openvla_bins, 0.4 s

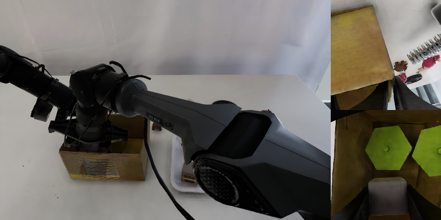R -183 88 533, -28 60 75, 96 15 24, 40. L -195 10 592, 67 48 57, 5 -80 60, 6. Camera 457, -1 -80 -60

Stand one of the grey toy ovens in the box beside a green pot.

128 131 130 128 128 128 97 128 128 128 128 128 128 3
